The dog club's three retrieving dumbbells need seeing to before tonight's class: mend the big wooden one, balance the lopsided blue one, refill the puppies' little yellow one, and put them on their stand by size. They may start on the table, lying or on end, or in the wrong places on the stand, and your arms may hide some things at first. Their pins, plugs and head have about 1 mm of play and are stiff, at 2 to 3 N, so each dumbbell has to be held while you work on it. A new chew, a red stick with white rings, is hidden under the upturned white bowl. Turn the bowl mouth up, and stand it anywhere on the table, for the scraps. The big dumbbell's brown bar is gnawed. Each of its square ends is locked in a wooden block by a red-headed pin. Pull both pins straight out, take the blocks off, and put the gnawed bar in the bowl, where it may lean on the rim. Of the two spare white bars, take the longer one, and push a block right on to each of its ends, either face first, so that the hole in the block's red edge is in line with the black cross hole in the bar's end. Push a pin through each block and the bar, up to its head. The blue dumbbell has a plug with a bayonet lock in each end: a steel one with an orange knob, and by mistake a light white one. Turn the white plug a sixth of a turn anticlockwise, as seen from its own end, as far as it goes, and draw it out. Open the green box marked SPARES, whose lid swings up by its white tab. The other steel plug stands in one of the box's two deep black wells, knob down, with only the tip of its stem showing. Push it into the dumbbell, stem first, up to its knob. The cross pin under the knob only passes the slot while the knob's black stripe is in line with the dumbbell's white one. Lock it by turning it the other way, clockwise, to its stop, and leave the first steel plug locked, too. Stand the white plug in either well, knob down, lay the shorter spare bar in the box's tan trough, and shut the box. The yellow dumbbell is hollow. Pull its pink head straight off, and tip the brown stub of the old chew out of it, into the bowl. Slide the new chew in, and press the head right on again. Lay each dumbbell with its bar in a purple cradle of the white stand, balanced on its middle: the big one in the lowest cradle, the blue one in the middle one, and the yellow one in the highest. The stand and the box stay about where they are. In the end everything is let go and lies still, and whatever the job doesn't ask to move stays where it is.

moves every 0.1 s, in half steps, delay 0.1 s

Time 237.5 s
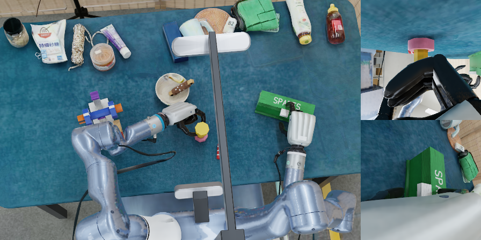C570 R591851380460562567522436573057e612804289 L520854367573547450557499582023e452770333

L488442497536528502490
L481452488550540503490
L479458486558546504490
R500500498 L474464481560548504490
R498498498 L474464483562548505490
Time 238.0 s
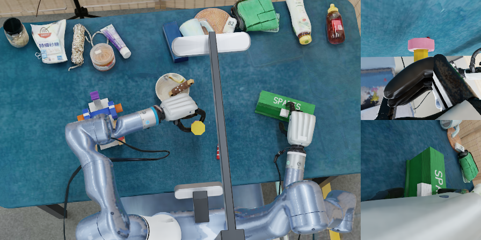C570 R591851380460562567522436573057e613803289 L516842365554571455581470550023e450765334

R471490493495494508500 L475470485564544505490
R445482488490488517500e529478507 L480478484566540505490
R414472481481480526500e541466512 L483490486568534507490
R392464476477474532500 L485498488570528507490
R380458475474470535500 L487502487570526507490
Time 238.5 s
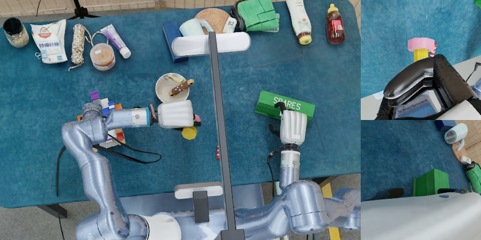C570 R575846376442562554522448583057e618798292 L511837363539592495592461496023e448765333

R380460475470468533500 L487504487568526507490
R380460475467464529500 L487504487568526507490
R382458473467462527500 L485504486570526507490
R382454475465462524500 L485506486568526507490
R382456475461460522500 L485506488568526507490
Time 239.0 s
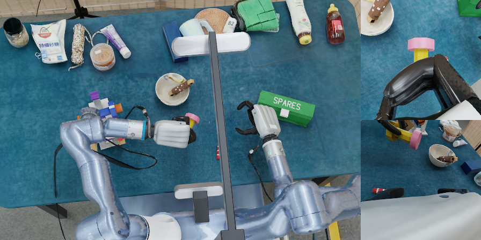C570 R545837370417554514503480598057e625785303 L508838361538580546588484454023e447764333

R380452477460458520500 L487506489569524509490e483500494
R382452477460458516500 L487510487569524509490e481500494
R398458479467464511500 L487508491570526507490
R419466483471470507500 L487508493570526507490
R456482493485482504500 L489508491558520506490
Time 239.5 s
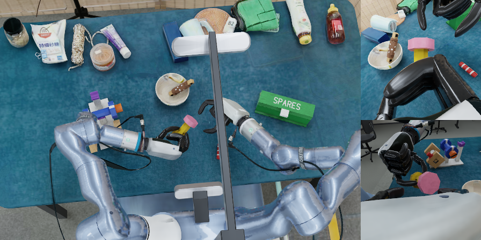C570 R518828363413539469472513595057e622769323 L505838359550538578574528439023e444765332

R488492503 L491510491544516507490
L497506494522508504490
L498504496
hold
hold
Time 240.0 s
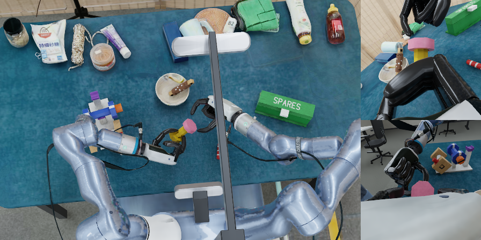C570 R517827364414539466469513594057e620765327 L504839358554524581569542441023e443765331

hold
R494508499496504500500
R488516497492508497500
R488514495494504497500
R487510491496502500500
R489512493
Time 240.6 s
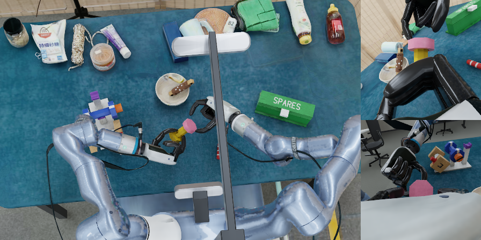C570 R515829364413539469473516595057e617766329 L504839358554524581569542441023e443765331

R487514493496502500500
R488514495
R492510495
R493510493
R491510493
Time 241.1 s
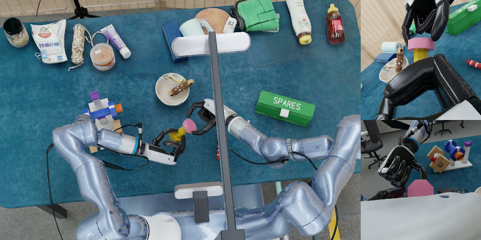C570 R513832363413538469474518595057e615769330 L504839358554524581569542441023e443765331

R493510493
R496506496
hold
hold
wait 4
R500500500498500500460
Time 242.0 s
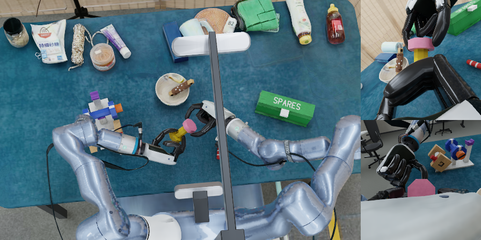C570 R512833362413538469474518595057e614770331 L504839358554524581569542441023e443765331

R500500500498500500460
R500500502500500500463
R500498502500500500463
R500498502500500500463
hold
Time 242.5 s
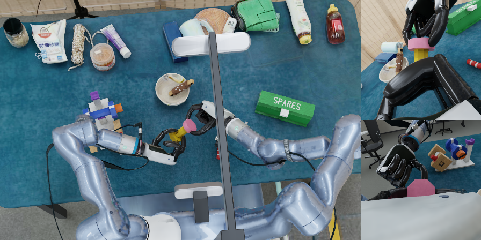C570 R512833362413538469474519595043e614770331 L504839358554524581569542441023e443765331

hold
R506492503
R512488505
R519482510
R523478512
R523484512504500498490
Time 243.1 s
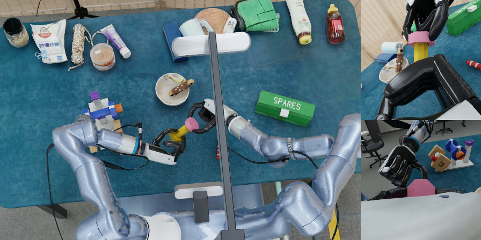C570 R515830363413538468474519595043e616767330 L504839358554524581569542441023e443765331

R523494510504498496490
R537522514512490485490
R550544521521484474490
R569564529528480463490
R577572530531476457490
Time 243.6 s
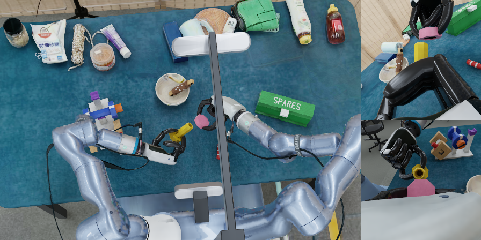C570 R525837368425557466465510593043e619763329 L504839358554524581569542441023e443765331

R583578533533476455490
R581578533533474457490
R577578530531476459490
R575578528529476459490
R556572518521482468490
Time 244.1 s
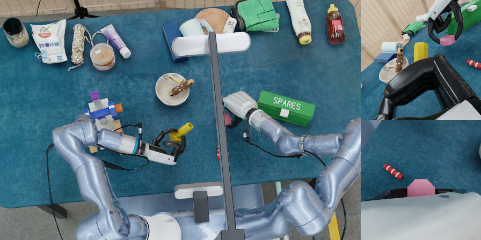C570 R545856376462589475446500584043e619766327 L504839358554524581569542441023e443765331

R541564512516488478490
R520546504507494489490
R508530501
R500514498
R500506496
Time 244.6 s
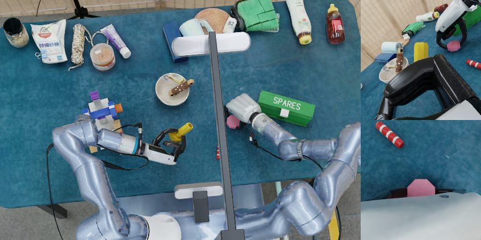C570 R550866378473594480441500581043e618772326 L504839358554524581569542441023e443765331

hold
hold
R500502498500500500522
R500502498500500500522
R500502498500500500517
R502500500500500500506
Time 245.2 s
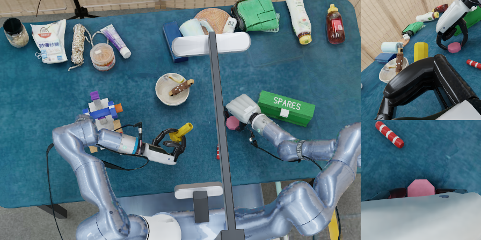C570 R549866378472594480441500581051e618772326 L504839358554524581569542441023e443766331

hold
hold
hold
R502470500 L501502512489490491490
R502440500 L499506524478478484490
R498454504 L501506532469466473490
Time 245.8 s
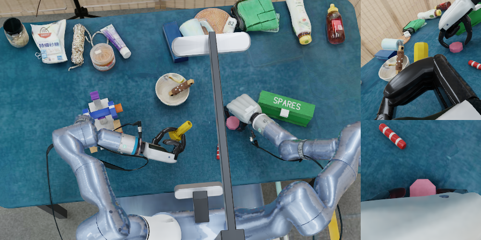C570 R550861377473594479441501581052e619770327 L504840361549528582575533443023e442770329

R498482504 L500506540461458468490
L499506544458456463490
L499506546458456463490
L499508546457454465490
L499508546457454465490
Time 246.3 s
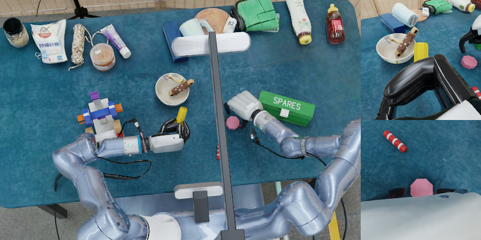C570 R550859378472594480441500581052e620766327 L503843372528550582596490474023e439781323

L499508546457454465490
L497508546457454465490
L497510548455454465490
L497510548455456467490
L498508538463464472490
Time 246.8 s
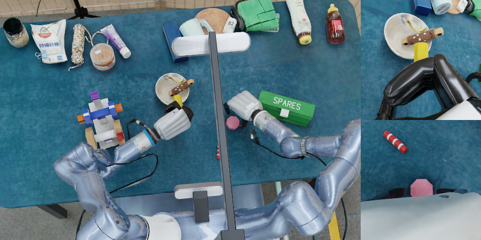C570 R550859378473594480441500581052e619766327 L503845384516574565588460524023e439784321

L499504532472470479490
L500500520485484488490
L501496508496496496490
hold
hold
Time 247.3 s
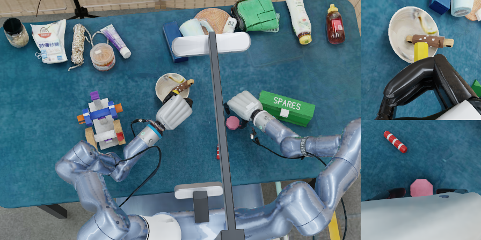C570 R550859378473594480441500581052e619766327 L502846388516580558580456540023e439783322

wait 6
L500500502488500495490
L500500504479500490490
L495498508471498487490
L495500506465500484490
L495500508465500484490
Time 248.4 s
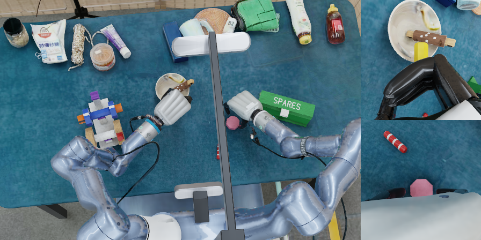C570 R550859378473594480441500581052e619766327 L502846389525588540576456549023e437777324

L495500508465500486490
L497500508465500486490
L495500510465500484490
L495500510467500484490
L491500509467500488490
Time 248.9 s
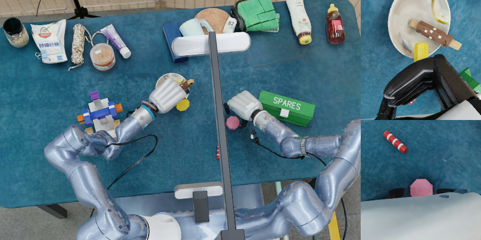C570 R550859378473594480441500581052e619766327 L502845391540591511569462562023e436768328

L491500509467500488490
L491500513467500486490
L491502511467502486490
L491502511467502488490
L493504509471502491490
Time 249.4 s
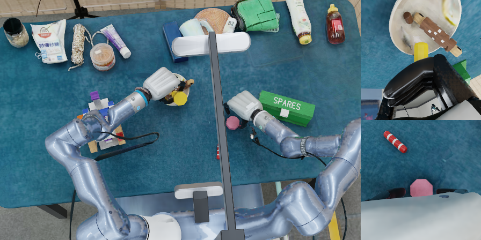C570 R550859378473594480441500581052e619766327 L500843394554582482563474573023e439764330

L495506506477502491490
L498508500488502495490
L500506496
L503506494
L500506496
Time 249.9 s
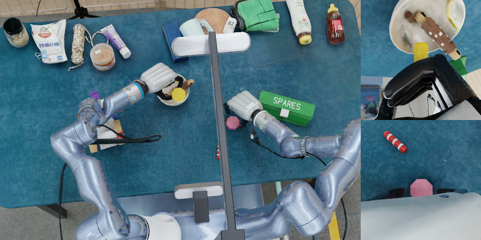C570 R550859378473594480441500581052e619766327 L500843395557578474563478575023e441765331

L500506496
L500504496
L500504496
L498504496
L498504498
L498504498
L498504498
L498504496
L498504496
L498504498
L498504500
L498504498
L498504496
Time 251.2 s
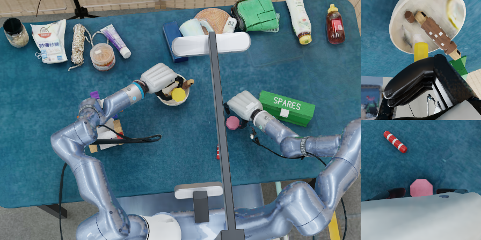C570 R550859378473594480441500581053e620766327 L500844395557578474563478575023e441764331

L498504496
L498504498
L498504498
R493494489514488501472 L499484494504502504490
R488486479530476501472 L501462492509504507490
R484484464544464501487 L505460488531508515490
R480480460554456502500 L506476479550514523490
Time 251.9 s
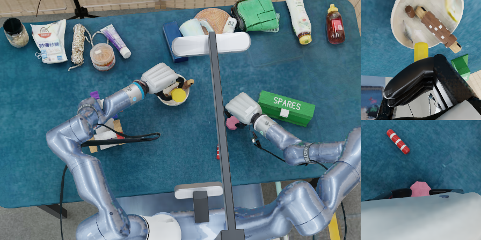C570 R547855375474596495429484568029e622769324 L500838394549585483569474568023e439760331

R481490456538454502500 L510496463556516526490
R482500458518456500500 L508504465561516531490
R483512468485458494500 L510508461561516531490
R485524470457460489500 L512510459561518529490
R490526479449460487500 L510512459561518529490
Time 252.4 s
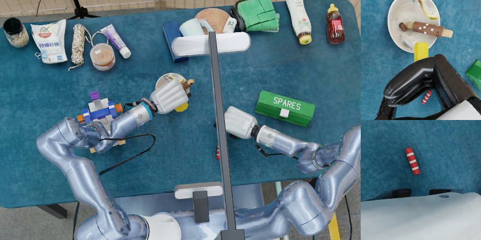C570 R541856364473595483410481538029e616768328 L502838386522592532587467535023e434761328

R490532477445458486500 L511514455561518531490
R492530483455462487500 L513516455561520531490
R492526485467466488500 L513516455561520533490
R495518489483482494500 L511516457563520533490
R498510498498492498500 L511516457561520533490
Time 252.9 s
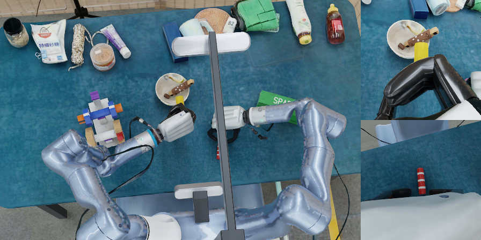C570 R538861359490582444401499516029e596766342 L505840376507560580599486502023e434774324

R502504496 L511516457563520533490
R502502496 L511516457563520533490e503552470
R500502496 L510516463553516528490e503542474
R500502496 L507514471542514523490
L506508483521508512490
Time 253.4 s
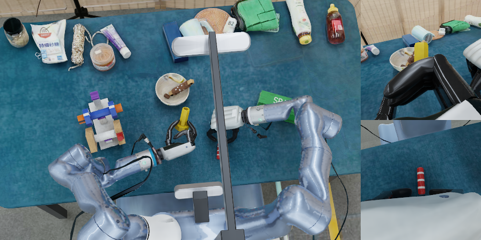C570 R538861359491582444401500516029e595768342 L507842368511513599598518487023e436784320

L503506490
L500504496
L500504498
L500504498
L500504496
L500504496
L500504498
L500504498
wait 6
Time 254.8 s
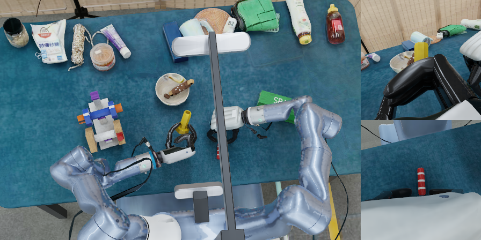C570 R539861359491582443401500516029e594769342 L507843367512511599597519486023e436786319

R498510498500496500500
R497518494500492500500
R497520494500492500500
R498516496500494500500
R500514498
R500512498
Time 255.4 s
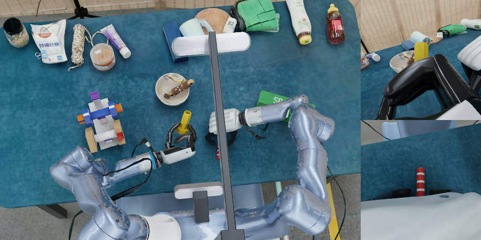C570 R538865357494582443401500510029e592774341 L507843367512511599597519486023e436786319

R502514496
R502514496
R502510498
R500504500
hold
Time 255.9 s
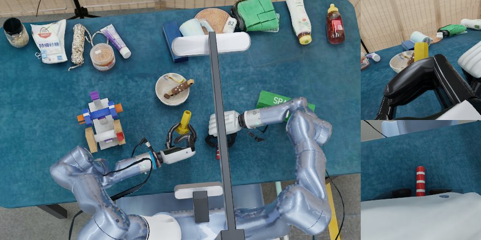C570 R538868357494582443401500510029e591777340 L507843367512511599597519486023e436786319

hold
hold
R502500500500500500472
R502500500500500500472
R502500500500500500492
R500500500500500500492
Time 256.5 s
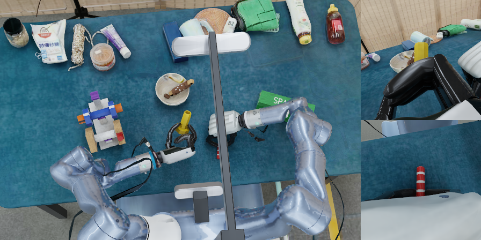C570 R538868357494582443401500510013e592774341 L507843367512511599597519486023e436786319

R500500500500500500492
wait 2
R500478502502500500492
R498456504504498502492
R484424522519498510492
R472406535535498516492
R461390544544500523492
R456388552552498526492
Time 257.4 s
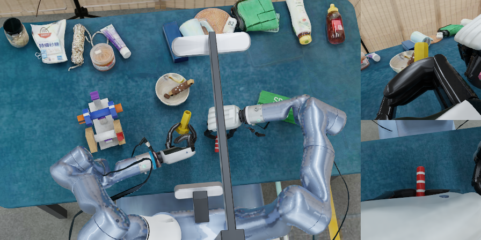C570 R533850362487592463401488505013e597761342 L507843367512511599597519486023e436786319

R452392555555498528492
R452398557557496528492
R447410559561496531492
R443416562567496535492
R447440549557496532492
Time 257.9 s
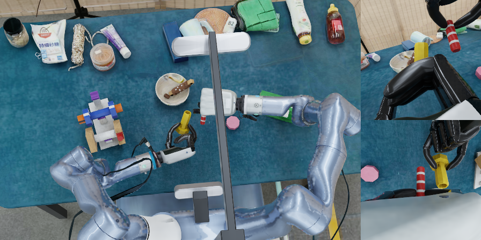C570 R520826377463591517407465486013e604757340 L507843367512511599597519486023e436786319

R452458539550496525492
R466490515531496515492
R480510496511498507492
R493512493
hold
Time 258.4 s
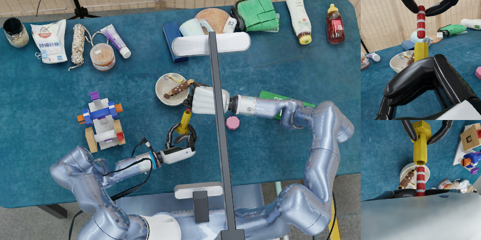C570 R513823381452580536413459475013e602767340 L507843367512511599597519486023e436786319

hold
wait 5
R500504498
R502510496502500500492
R501514492
R497516490
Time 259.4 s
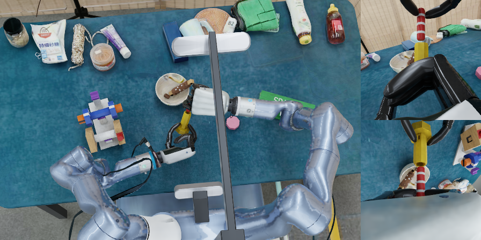C570 R513824381452579537413458475013e602768339 L507843367512511599597519486023e436786319

R495518487
R496520485
R494524483
R494524483
R496520485
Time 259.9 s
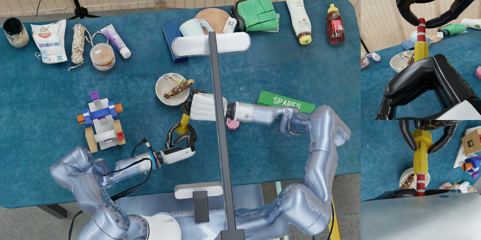C570 R511829378452579537413458475013e601771338 L507843367511511599597519487023e436786319

R497512492
R499510492
R497512492
R497514490
R497514490
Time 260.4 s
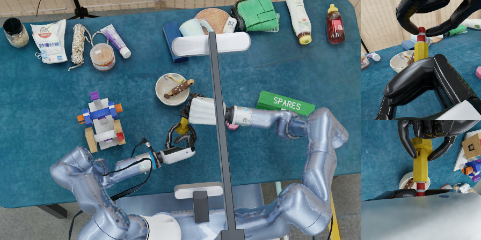C570 R511831376452579537413458475013e601774338 L507843367511511599597519486023e436786319

R497512492
R499508494
R500504496
hold
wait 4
R500500500500500500540
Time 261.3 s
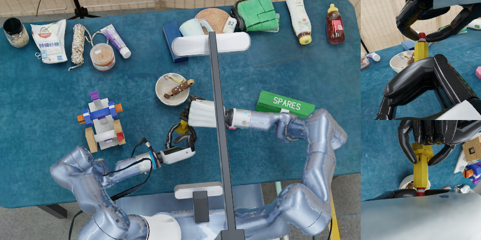C570 R510833375452579537413459475013e600775337 L507843367512511599597519486023e436786319

R500500500500500500540
R500500500500500500540
R500500500500500500522
R500500500500500500512
R500500500500500500505
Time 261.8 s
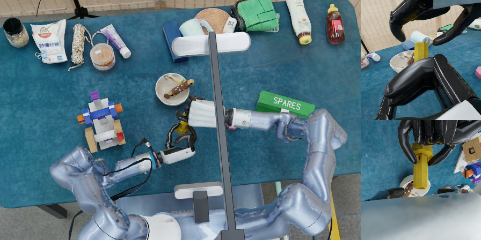C570 R510833375452579537413459475056e601774337 L507843367512511599597519486023e436786319

hold
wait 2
R517494488496502498500
R535488474492504495500
R564514483480510484500
R585542497469516475500
